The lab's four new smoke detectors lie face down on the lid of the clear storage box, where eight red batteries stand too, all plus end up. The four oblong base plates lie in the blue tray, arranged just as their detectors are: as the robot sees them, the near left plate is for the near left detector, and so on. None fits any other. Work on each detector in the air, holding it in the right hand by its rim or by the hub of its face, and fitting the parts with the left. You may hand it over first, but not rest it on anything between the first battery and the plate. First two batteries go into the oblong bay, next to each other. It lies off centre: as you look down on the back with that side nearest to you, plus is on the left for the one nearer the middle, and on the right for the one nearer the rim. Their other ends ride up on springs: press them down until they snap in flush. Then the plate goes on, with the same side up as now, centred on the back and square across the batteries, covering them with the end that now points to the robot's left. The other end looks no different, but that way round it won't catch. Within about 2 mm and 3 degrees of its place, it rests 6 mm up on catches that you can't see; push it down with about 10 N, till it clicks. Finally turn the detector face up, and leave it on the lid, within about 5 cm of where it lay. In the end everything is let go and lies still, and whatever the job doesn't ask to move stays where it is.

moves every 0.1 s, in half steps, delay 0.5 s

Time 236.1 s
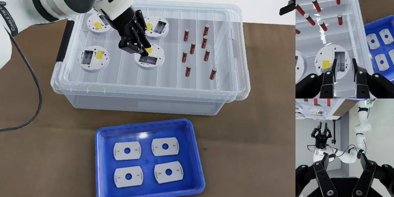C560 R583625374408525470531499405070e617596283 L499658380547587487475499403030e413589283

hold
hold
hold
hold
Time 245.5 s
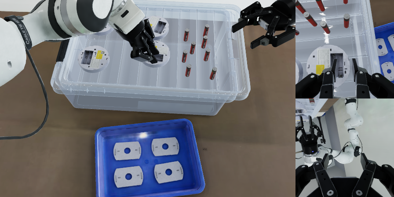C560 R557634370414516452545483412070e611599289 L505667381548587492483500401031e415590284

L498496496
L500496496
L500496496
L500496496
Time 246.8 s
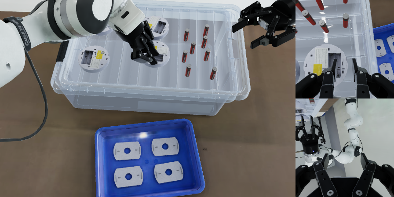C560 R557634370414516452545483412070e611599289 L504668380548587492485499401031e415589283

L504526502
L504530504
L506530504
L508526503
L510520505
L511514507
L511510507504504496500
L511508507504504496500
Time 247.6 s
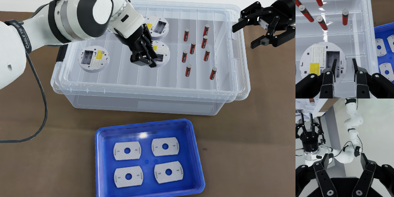C560 R557634370414516452545483412070e611599289 L503671379548587492487498401031e415589283

L511508507504504496500
L508506505502504498469
L508506505502504498469
L506504506500502500470
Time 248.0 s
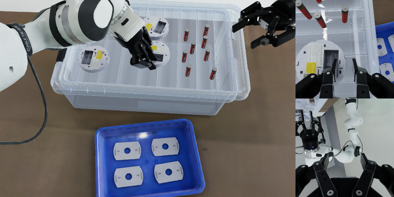C560 R557634370414516452545483412070e611599289 L503673379548587492488498401031e415589283

L506502504500502500484
L506502504500502500484
L506502504500502500485
L506502504
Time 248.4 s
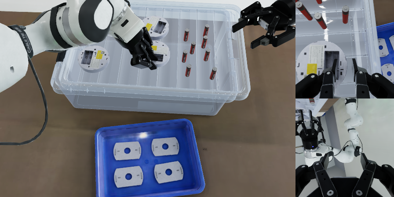C560 R557634370414516452545483412070e611599289 L504673379549587493487499401023e415589283

L506502504
L504502504
hold
L500494500
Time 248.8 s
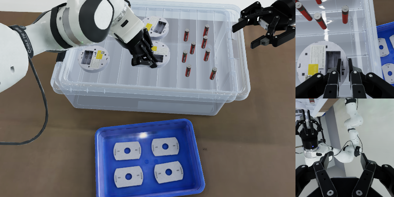C560 R557634370414516452545483412070e611599289 L504673380549587493486500401016e415589283

R498500498498498500500 L498484500
R496500498494496500500 L498458498500502500490
R496502500492492503500 L496434498502506498490
R494504502490490503500 L494408494505516492490
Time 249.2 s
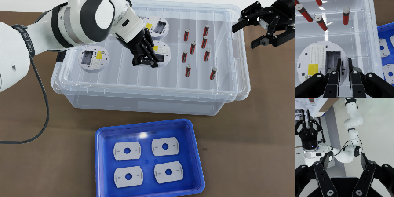C560 R557634370414516452545483412070e611599289 L505673380549587493485500401016e415590284

R496506506488490503500 L489392493509526487490
R497506508488490503500 L485390485513534483490
R497506510488488503500 L483392479517538481490
R497506508490488501500 L482398473519540479490
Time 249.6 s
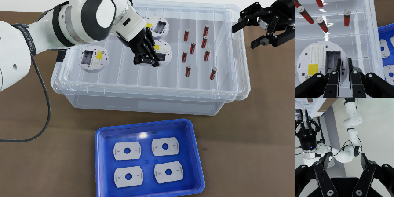C560 R556633369414515451546481413070e611600290 L506671381550586492484500401016e415590284

R495506508490488501500 L482404465520540477490
R495506508490488501500 L481406463522540476490
R495504508488488501500 L481408461522540476490
R483510509488488501500 L481410459522538476490
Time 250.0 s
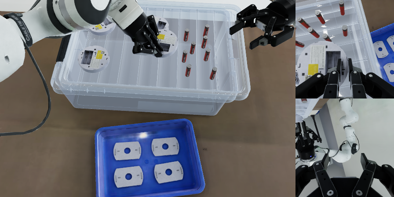C560 R555633369416511447550477417070e611602292 L508661381554583489471506404016e415590284

R471514510490488501500 L483410459524538474490
R447524510490488501500 L483420455522534476490
R424532509492488501500 L483428451522530476490
R422532509492490501500 L483440451519524481490
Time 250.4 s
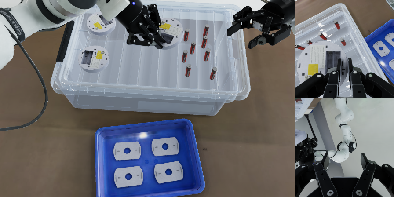C560 R554634369419507441555473421070e611605296 L508650379562577485453521414016e413589283

R412534510494490498500 L484448445519524481490
R407534512494492498500 L484456435519524481490
R417530514496494498500 L482464435517520483490
R422514509496494498500 L479464431519520483490
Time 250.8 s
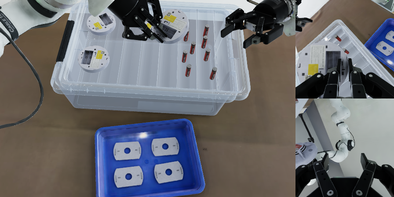C560 R549636369423501436560468427070e609609301 L509639375569570481440539430016e412588280

R432500507494494496500 L477464431519520483490
R444492506496494496500 L476466436517516485490
R454488505498494496500 L476472444511510489490
R462486505498496498500 L477478451507506491490
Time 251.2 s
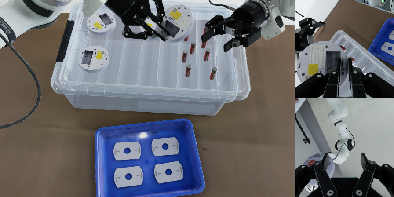C560 R538639369426498433564466431070e606613304 L511635372573565478437551441016e412588278

R468488504 L477480457506504494490
R472490504498498498500 L477482461504504496490
R474494504 L478482465504502496490
R476498504500498498500 L478480467
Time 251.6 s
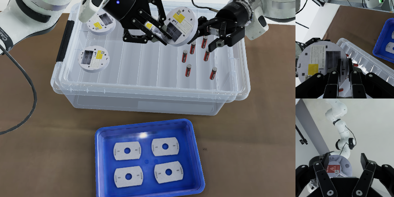C560 R529637368429495430567463435070e603615306 L511632366576561476436562454016e411586274

R476498502500498498500 L478482467
R474498502498496498500 L476482470
R474496502 L476482470
R478500504 L476482470
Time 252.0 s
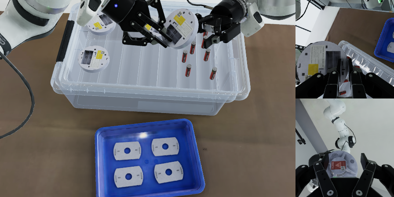C560 R526634367430494429568462437070e602616307 L511631364576560475436564458016e411586272

R482506503 L478484473
R486508505 L485486479
R488508505 L491488487
R488508505 L498494494
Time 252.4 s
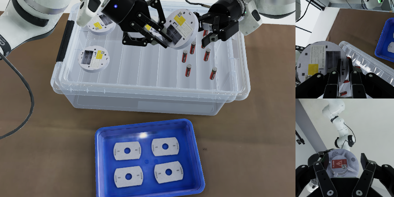C560 R525633367431493428568462438070e601616307 L511631364577559475436565458016e410586271

R488508505
R488508505 L502502506
R490506505 L505502508
R494504504 L505502508
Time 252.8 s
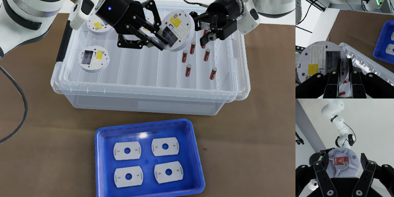C560 R524632367431493428569461439070e601616307 L509629361577559476437565458016e410585268

R498502504 L506502506
L506502506
L506502506
L506500506
